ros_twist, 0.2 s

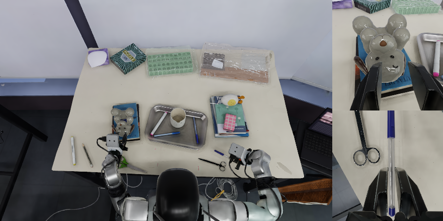R 234 -261 47, 22 40 -89, 88 -48 0, 8. L 324 254 116, 93 -12 -35, -10 -99 8, 32. Camera -29 23 1052, 45 3 -89, 2 -100 -2

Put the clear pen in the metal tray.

right_twist: {linear: {x: 0.073, y: 0.129, z: 0.043}, angular: {x: -0.01, y: -0.07, z: 0.08}}
right_gripper: {position: 0.002}
left_twist: {linear: {x: -0.064, y: 0.135, z: -0.025}, angular: {x: 0.05, y: 0.13, z: 0.45}}
left_gripper: {position: 0.033}
